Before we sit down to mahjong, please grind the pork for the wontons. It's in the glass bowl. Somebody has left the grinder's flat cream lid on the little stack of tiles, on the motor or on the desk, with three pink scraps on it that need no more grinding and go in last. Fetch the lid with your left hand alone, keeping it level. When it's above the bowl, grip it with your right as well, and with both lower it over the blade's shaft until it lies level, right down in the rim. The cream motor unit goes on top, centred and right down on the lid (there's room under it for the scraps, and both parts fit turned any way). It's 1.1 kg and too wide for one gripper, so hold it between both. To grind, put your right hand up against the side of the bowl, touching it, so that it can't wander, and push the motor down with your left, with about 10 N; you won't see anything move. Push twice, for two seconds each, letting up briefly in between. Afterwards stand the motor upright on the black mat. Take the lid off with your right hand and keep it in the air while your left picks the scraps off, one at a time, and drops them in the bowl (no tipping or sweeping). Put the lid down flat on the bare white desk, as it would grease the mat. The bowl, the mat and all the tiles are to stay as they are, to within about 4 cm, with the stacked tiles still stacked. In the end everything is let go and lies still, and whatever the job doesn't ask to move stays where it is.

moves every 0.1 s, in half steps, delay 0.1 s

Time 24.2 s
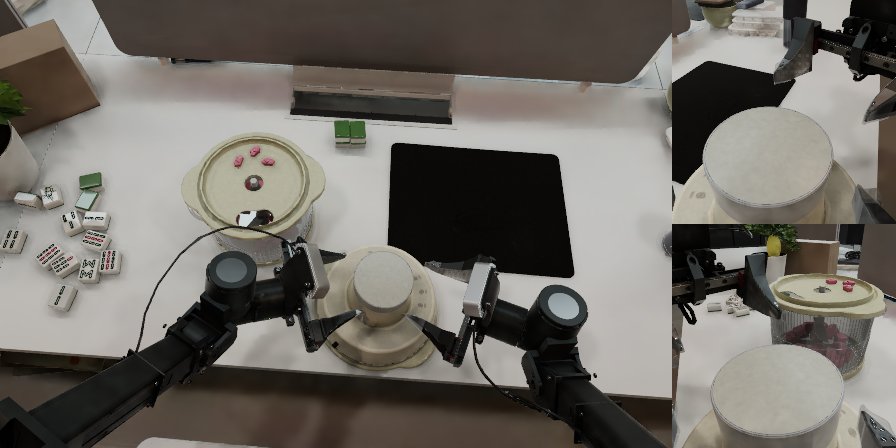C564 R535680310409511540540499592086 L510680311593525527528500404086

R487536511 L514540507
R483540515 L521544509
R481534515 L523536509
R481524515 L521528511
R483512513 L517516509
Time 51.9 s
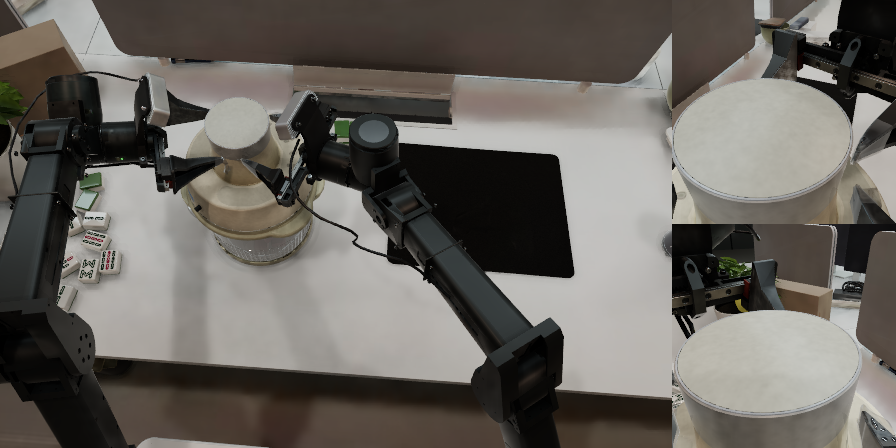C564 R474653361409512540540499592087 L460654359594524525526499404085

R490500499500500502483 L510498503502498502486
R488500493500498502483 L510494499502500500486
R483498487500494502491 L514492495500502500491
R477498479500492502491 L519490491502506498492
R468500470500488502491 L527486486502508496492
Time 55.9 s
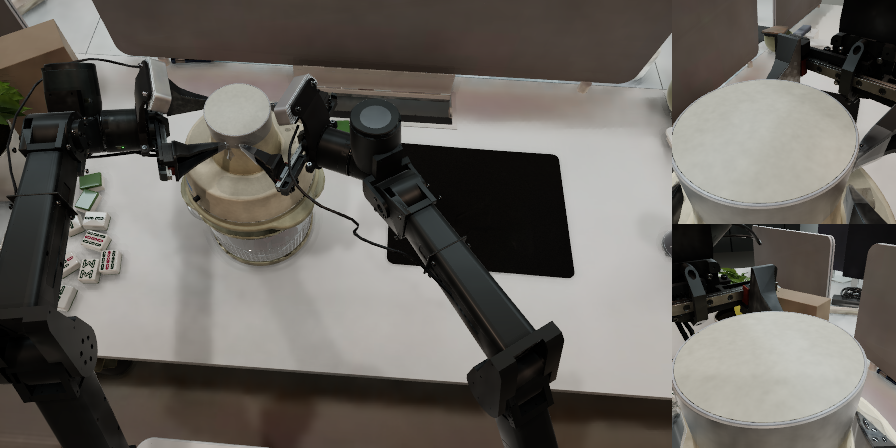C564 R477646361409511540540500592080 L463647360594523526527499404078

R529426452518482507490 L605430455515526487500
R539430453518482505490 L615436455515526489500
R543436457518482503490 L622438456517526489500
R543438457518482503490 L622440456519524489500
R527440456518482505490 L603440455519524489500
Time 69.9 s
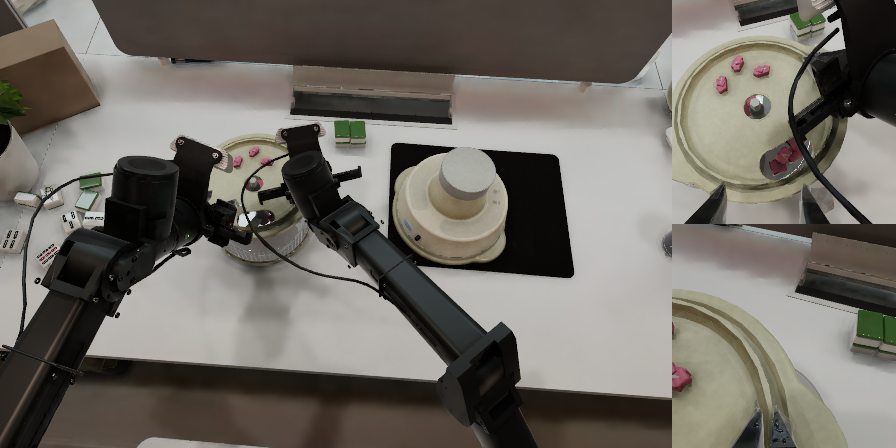C564 R489685370477556580596499529006 L464657335528570566592500461034

R500458502
R498460502
R500474502
R500484502
R500486502
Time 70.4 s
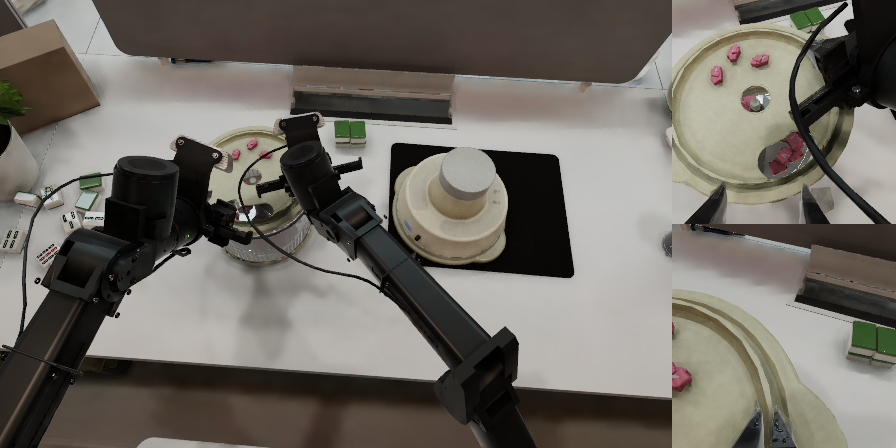C564 R489680370477556580596499529006 L464657335528570566592500461034

R498486502504500504494
R498484502504500506494
R498480504504500506494
R498476502504500506494
R498478502504502504494
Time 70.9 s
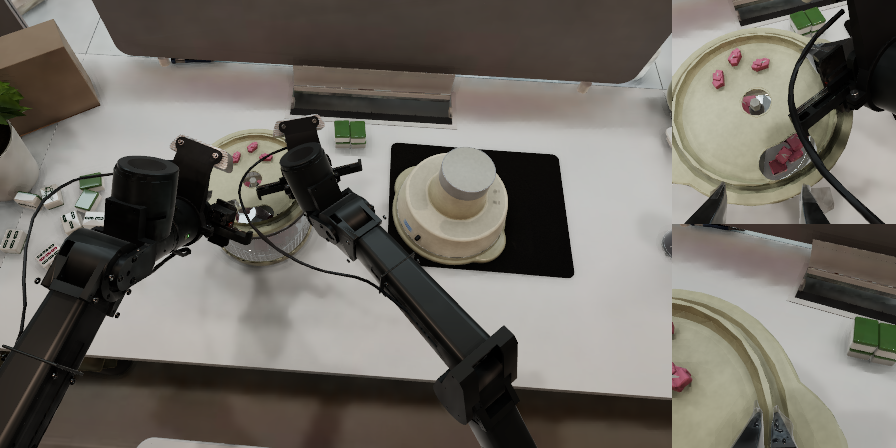C564 R489680370476556580596499529006 L464657335528570566592500461034

R500488500
R502494500
hold
hold
hold
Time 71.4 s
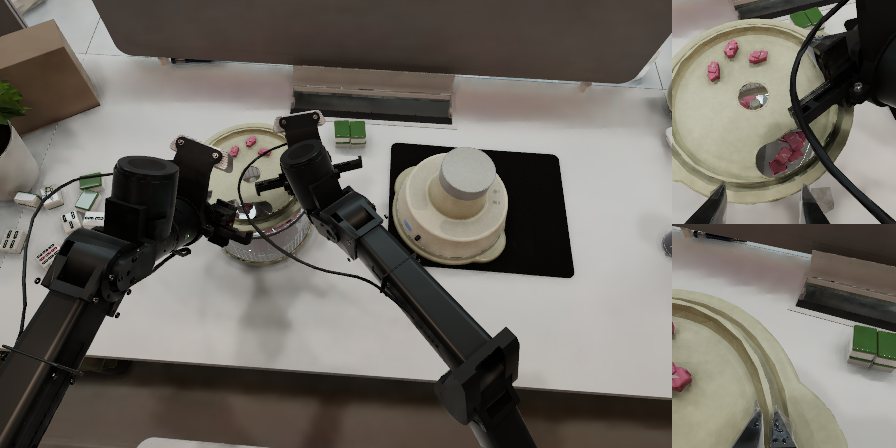C564 R489679370476554581596500528006 L464657335528570566592500461034

hold
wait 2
R506502496500494500494 L500496502
R511502491500490500494 L502492502
R515496485502482502494 L508496502
R523492483504476504494 L512504501
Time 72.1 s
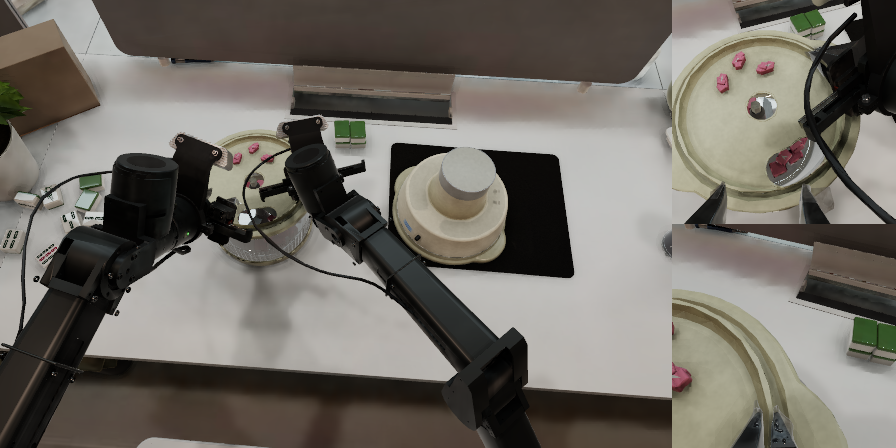C564 R491680368473556578595500533006 L464656335528569566592500461034

R529490476504468504494 L516512501
R530490470504464504494 L516516505498500500500
R528492466504462504494 L518520507
R524496464504462504494 L522524507496500500500
R520496467504464502494 L524526506494500502500
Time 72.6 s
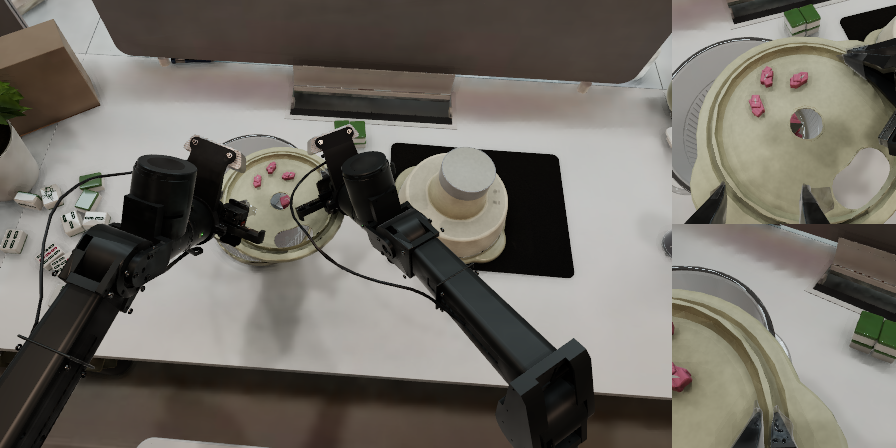C564 R501679361456555571586502551006 L468659336528571565592500461034

R514498469502468502494 L526530506494500502500
R508498475502474502494 L526526506496498502500
R505500482502480502494 L525522508496498500500
R501500484502484502494 L520522507
R499500490502488502494 L510512505
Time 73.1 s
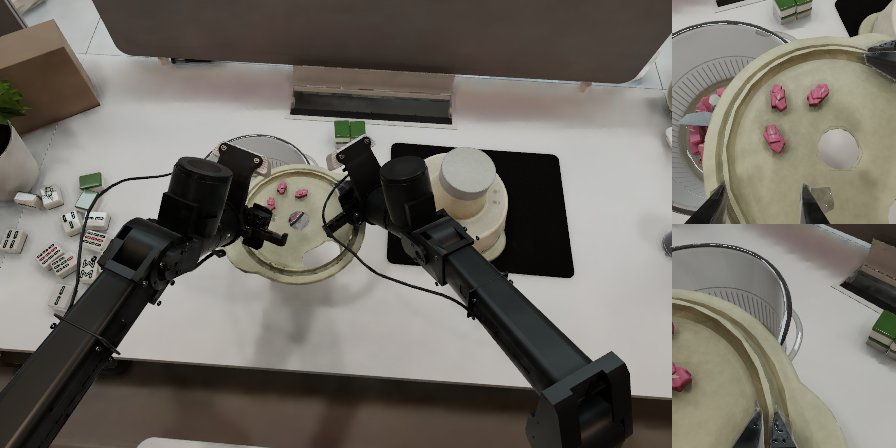C564 R505679355443554562575503566006 L474667337527575561592499461034

R496500494502490502495 L510506505500500500500
R496500494500492500494 L510510503
R496502494500492500494 L512512503498500502500
R498502494500492500494 L512510503
R498502492500492502494 L512510505498498500500
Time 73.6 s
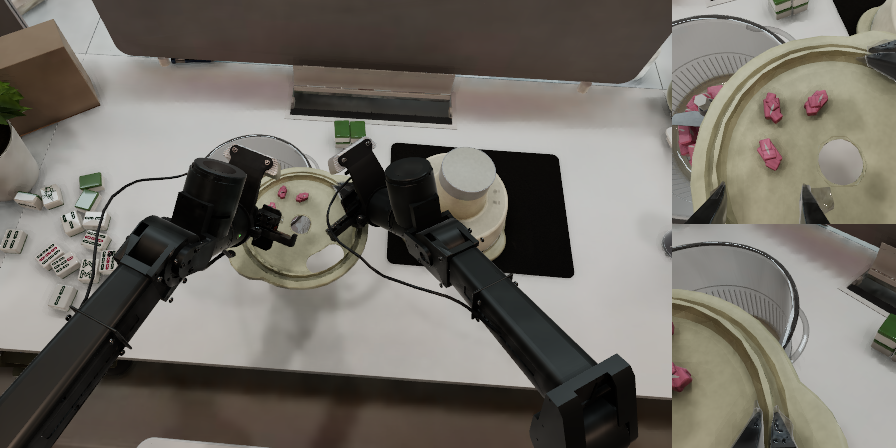C564 R505678355441553561573502568006 L477669337526576559592499461034

R498504492498492502494 L512508505
R496502494498494500494 L508506503
R496502496 L504500502
R498502496
hold
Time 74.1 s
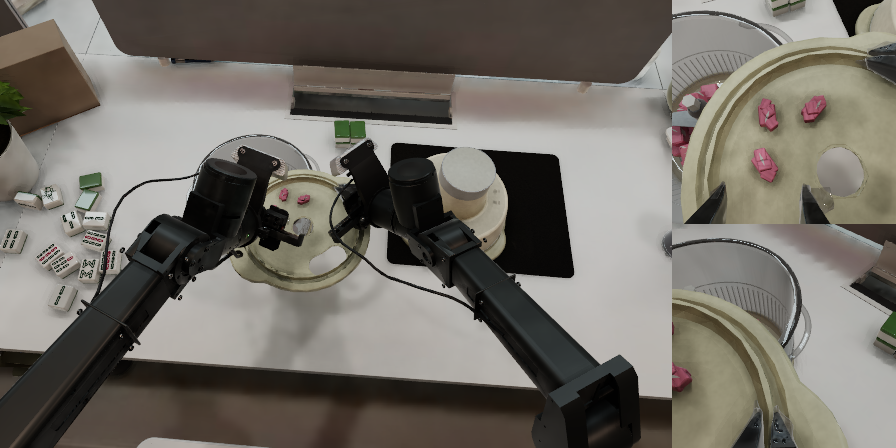C564 R506679354440553560572503569006 L479670338526576559592499461034

R496502498
R496500498
hold
R498504500
R500504500
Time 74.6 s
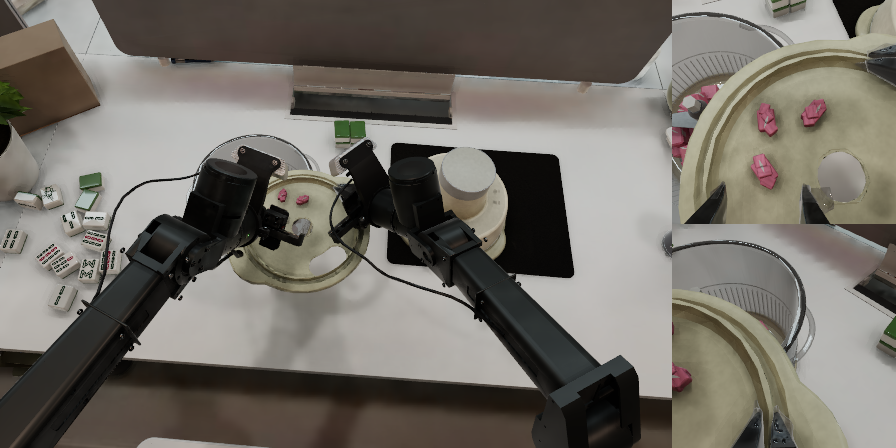C564 R505678354439553559571503570006 L479670338526576559592499461034

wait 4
L502508508
L505518518
L505526522
L505530520
L503526514
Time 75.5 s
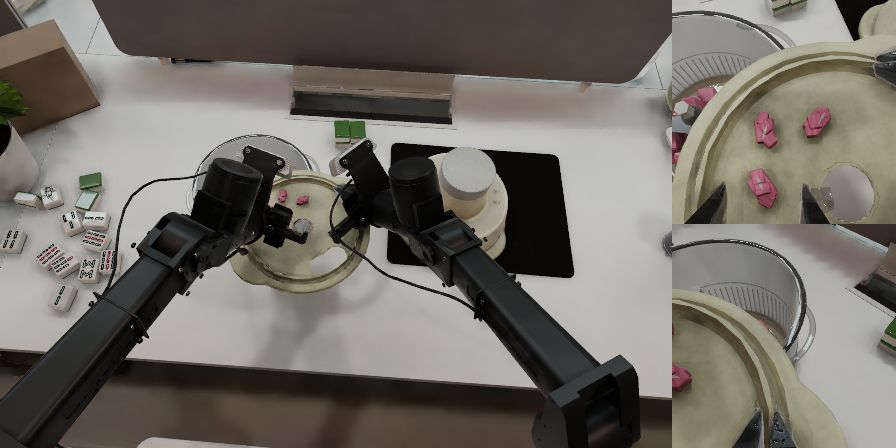C564 R505678354439553559571503570006 L480674340525576559592499462034

L505524510
L504518506
L502514504
L502506502500502500472
L502502502500502500472
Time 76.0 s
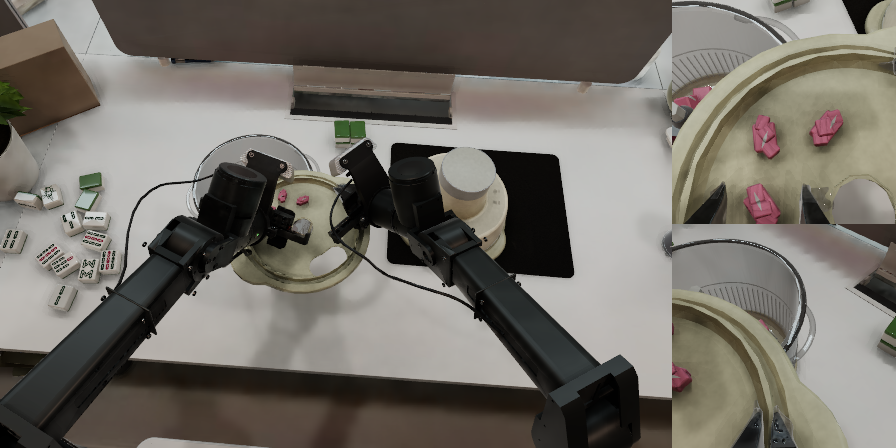C564 R505678354439553559571503570006 L480679342525576560592499462027

L500502502498502500486
L500500502500502500491
L502500500500502500491
L502500500500502500491
L502490500
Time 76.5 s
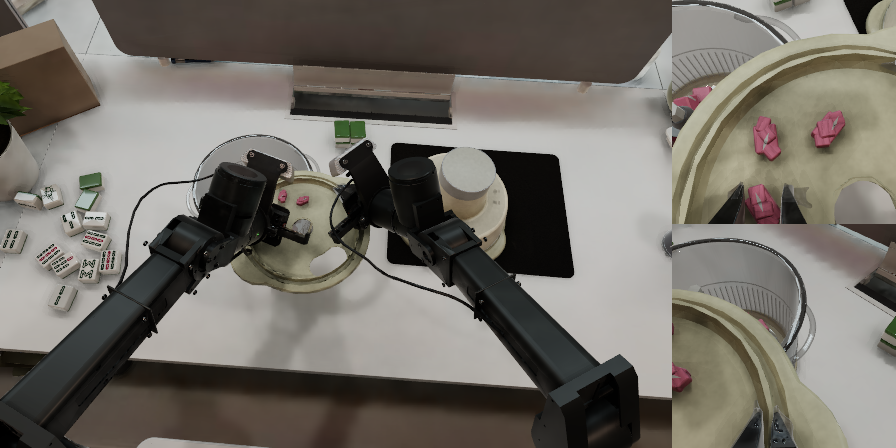C564 R505679354439553559571503570006 L480679342525576559592499462016

L500480500
L500474498
L500476496
L498478496
L498478496
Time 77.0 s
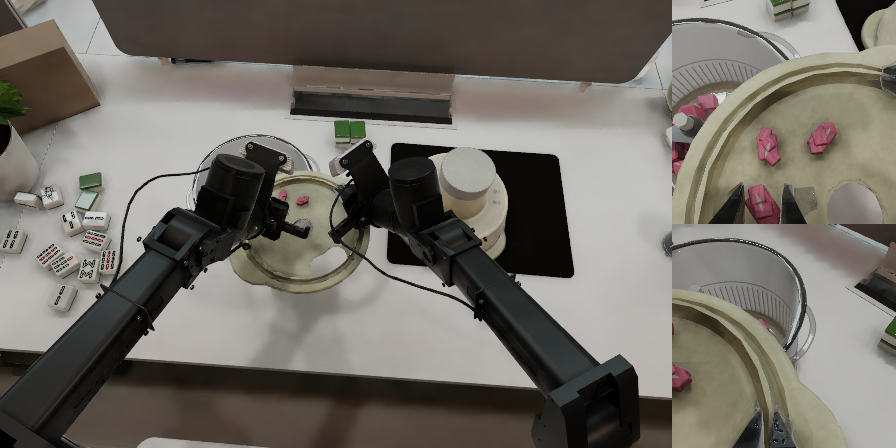C564 R505679354439553559571503570006 L480674343526576560592499462016

L500488496
hold
L500504496
hold
hold
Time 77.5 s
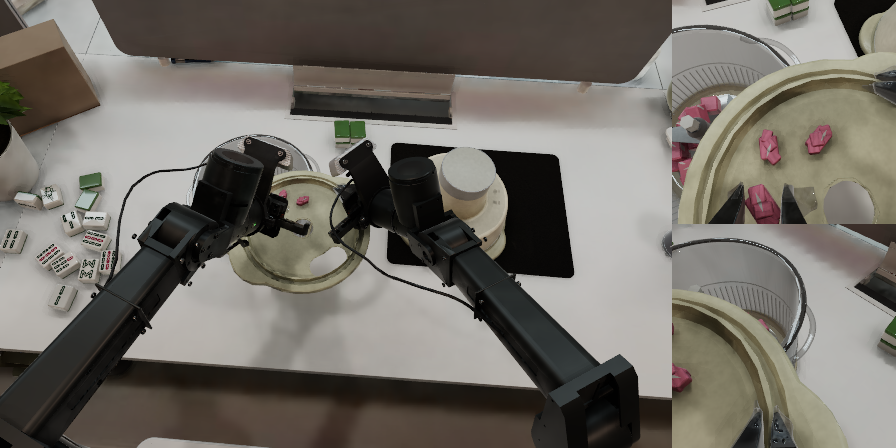C564 R505679354439553559571503570006 L480672342525576560592499462016

L488504507
L475506514
L457490525
L450472531
L444488536
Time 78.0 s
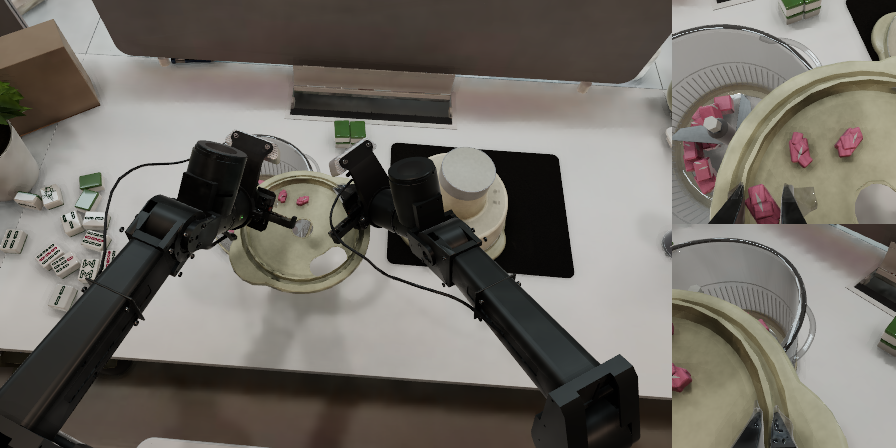C564 R505679354439553559571503570006 L473670347525576560593499462016

L442516534
L461524522
L473534520
L475548522
L481538517
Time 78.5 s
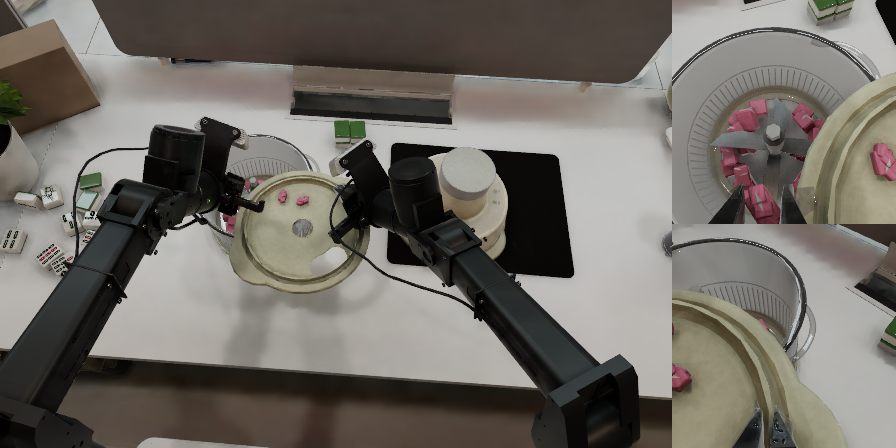C564 R505679354439553559571503570006 L463675352525577559592499462016

L481524517
L479520519
L475522520
L481516515
L495504508502502502514
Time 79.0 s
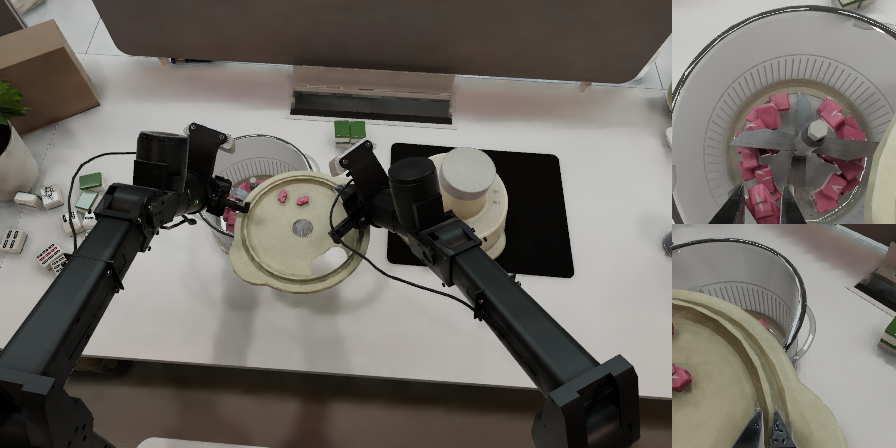C564 R505679354439553559571503570006 L456682356525577559593499462016

L500500504502502500513
L500500502502502500509
hold
hold
hold
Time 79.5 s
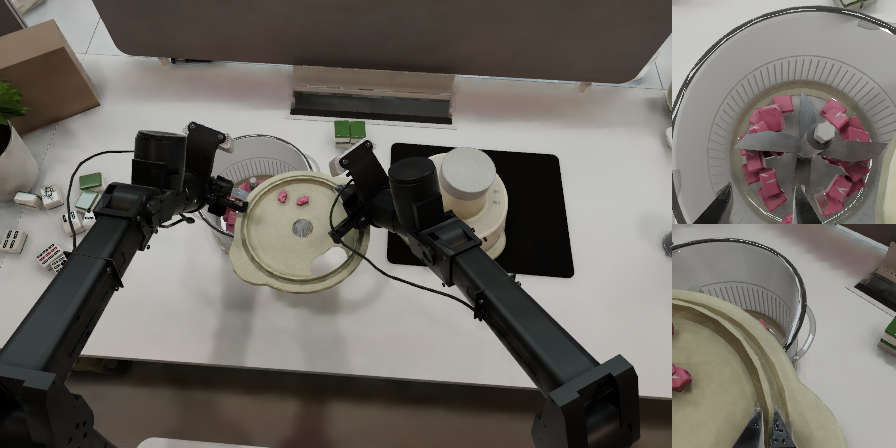C564 R505679354439553559571503570006 L456682357525577559592500461028

L506488498
L510474495
L527458488496500502500
L541448479492498502500
L554462471488498503500
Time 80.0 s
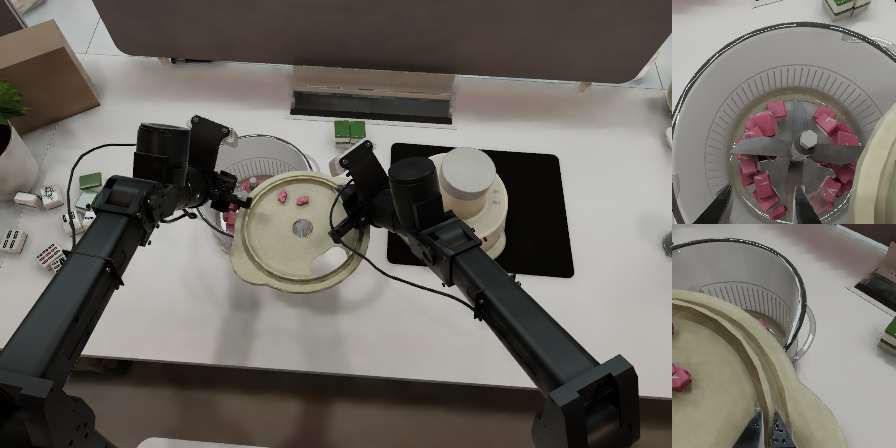C564 R505679354439553559571503570006 L462674356526577559592500460028

L556484466486496505500
L552494469486496507500
L529496480490496505500
L521498485492496502500
L521500485492496504500
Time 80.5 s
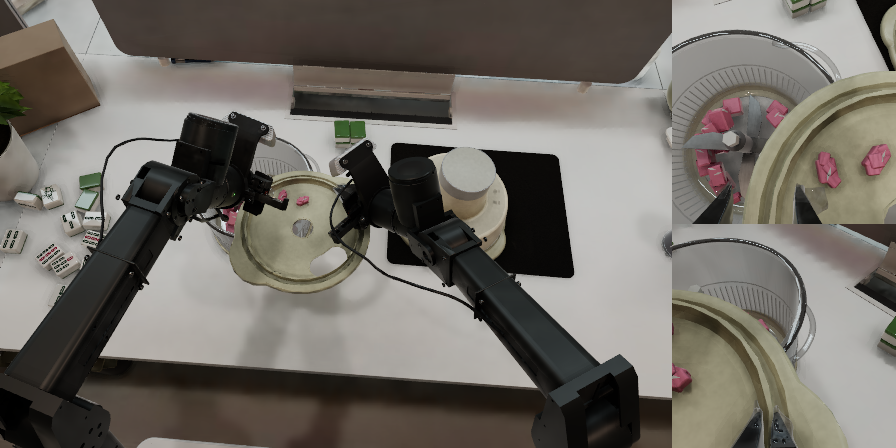C564 R505679354439553559571503570006 L473671350524582553592499460028

L529498484494498504500
L523500485494496502500
L513500489496496502500
L509500491
L510500493496496502500
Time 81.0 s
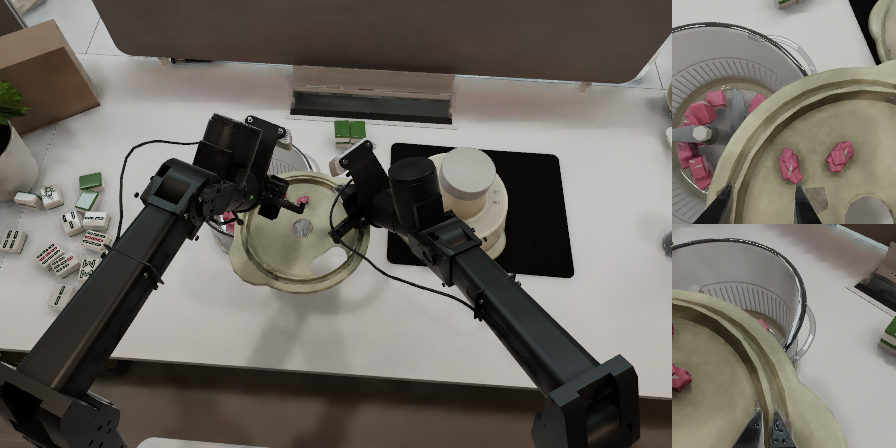C564 R505679354439553559571503570006 L479671347523583550592499460028

L512500493
L509500491
L509500491496498504500
L504500496
L498502498
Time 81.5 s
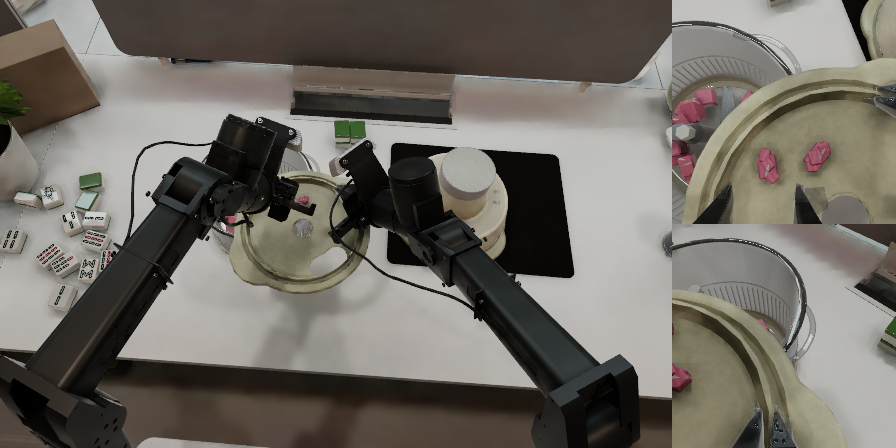C564 R505679354439553559571503570006 L482670346523584548592499460028

L494502498
L494500498
L496500498
L496500498
hold
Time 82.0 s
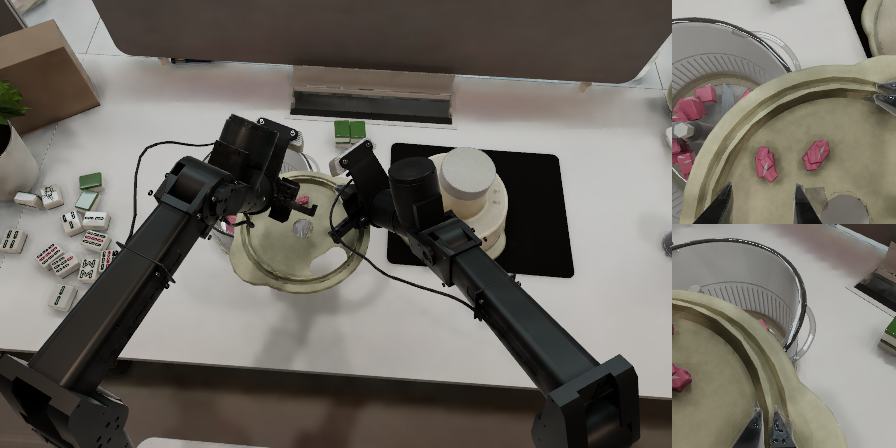C564 R505679354439553559571503570006 L482671346521585548592499460028

hold
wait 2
L502508508
L507518516
L509528521
L509532523
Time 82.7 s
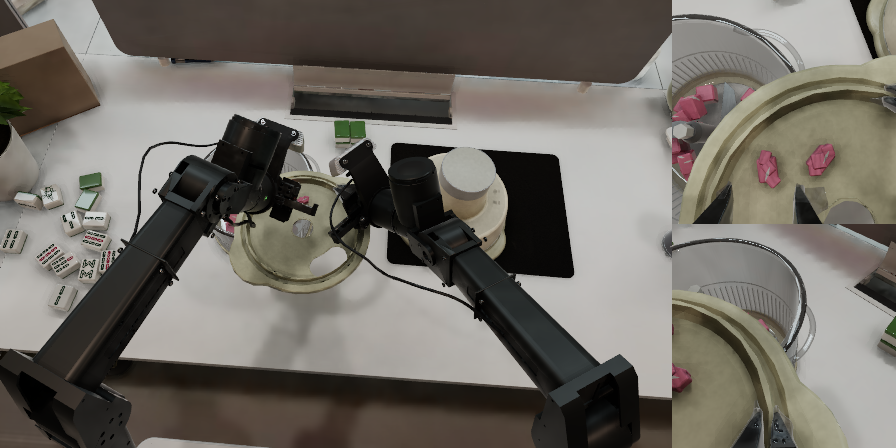C564 R505679354439553559571503570006 L482673348521585548592500461028

L507530518
L505528512
L502522508
L502518506
L502510504502500498478
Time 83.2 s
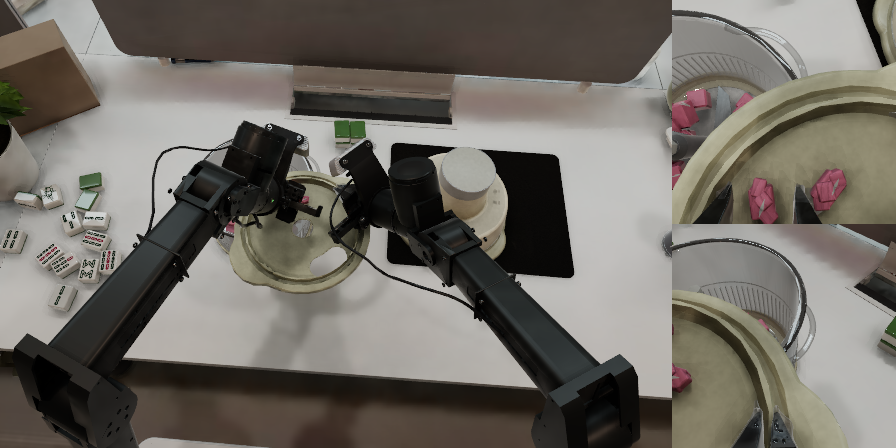C564 R505679354439553559571503570006 L483679350521585548592500461028

L502504504502500498478
L502500502502500500490
L502500502502500500495
L500500502500500500495
L500500502500500498495
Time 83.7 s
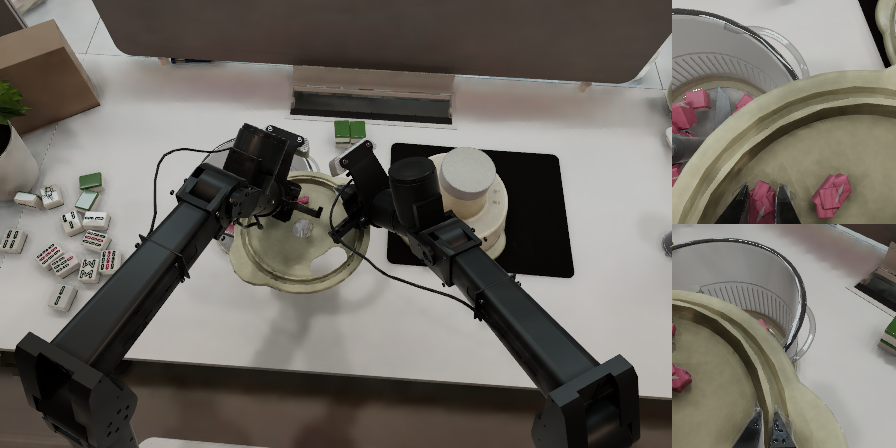C564 R505679354439553559571503570006 L483680350521585548592500461012

L500490500
L502480500
L500474500
L500476498
L498480496
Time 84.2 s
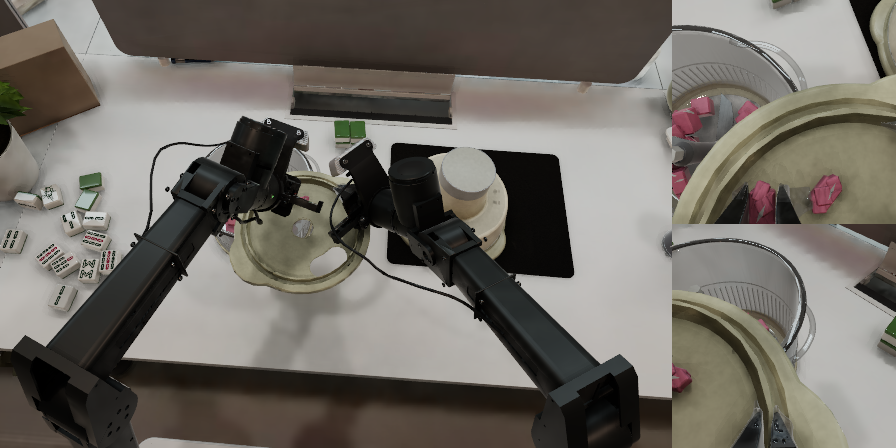C564 R505679354439553559571503570006 L484675351521584550592500461012

L498482496
L500492496
hold
L500504496
hold
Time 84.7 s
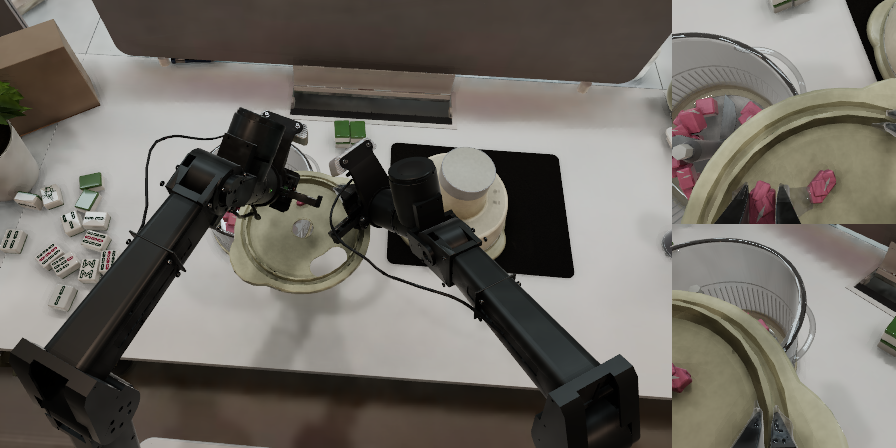C564 R505679354439553559571503570006 L483672350521584549592500461012

hold
hold
hold
hold
L492490502
L482478505
